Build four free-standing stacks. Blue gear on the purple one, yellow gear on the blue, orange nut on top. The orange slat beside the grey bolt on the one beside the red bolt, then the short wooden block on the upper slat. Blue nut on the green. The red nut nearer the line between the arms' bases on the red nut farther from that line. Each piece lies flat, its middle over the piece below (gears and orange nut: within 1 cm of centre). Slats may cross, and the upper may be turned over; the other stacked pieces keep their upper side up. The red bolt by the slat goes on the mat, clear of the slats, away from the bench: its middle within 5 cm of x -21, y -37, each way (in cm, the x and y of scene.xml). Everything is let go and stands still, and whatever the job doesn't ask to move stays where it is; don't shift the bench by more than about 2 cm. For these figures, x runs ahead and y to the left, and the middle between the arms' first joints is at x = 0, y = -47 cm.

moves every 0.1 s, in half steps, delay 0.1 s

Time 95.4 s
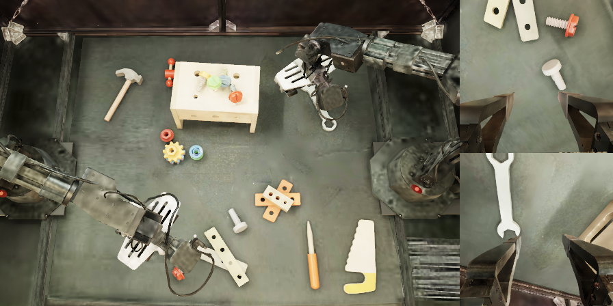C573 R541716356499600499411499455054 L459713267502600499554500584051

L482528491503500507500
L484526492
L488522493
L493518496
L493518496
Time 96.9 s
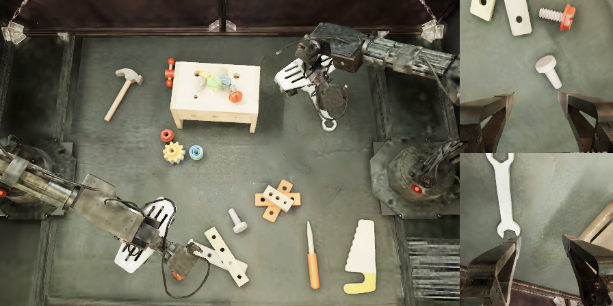C573 R541716356499600499411499455054 L456717266499600500554501584051

hold
hold
hold
hold
hold
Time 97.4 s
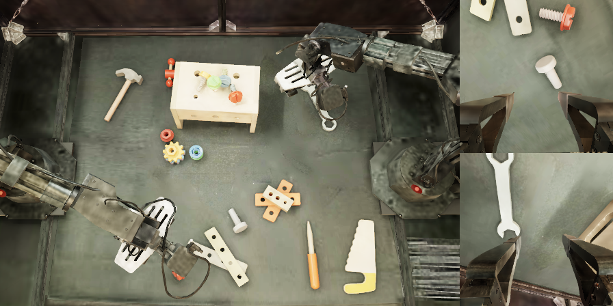C573 R541716356499600499411499455054 L456717266499600500554501584051

hold
hold
hold
hold
hold
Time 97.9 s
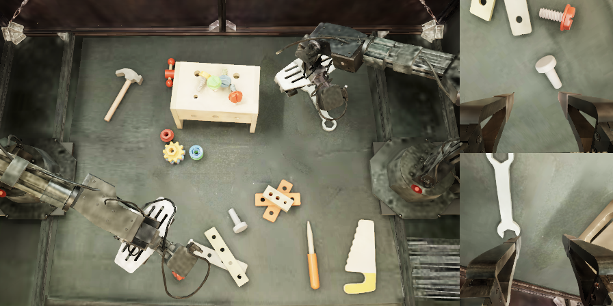C573 R541716356499600499411499455054 L456717266499600500554501584051

done
